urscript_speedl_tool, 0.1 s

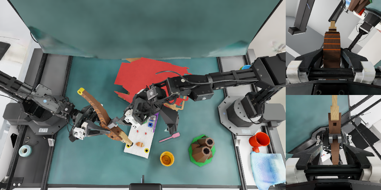R -66 608 205, -70 70 -16, -28 -48 -83, 47. L -129 670 183, 94 5 -34, 28 47 84, 36. Camera 906, -1 91 42, 100 1 0

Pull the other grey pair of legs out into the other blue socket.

speedl(in_tool([0.001, 0.005, 0.002, 0.00, 0.00, 0.00]), a=5) # right
rq_move(66) # right
speedl(in_tool([0.000, 0.000, 0.000, 0.00, 0.00, 0.00]), a=5) # left
rq_move(255) # left
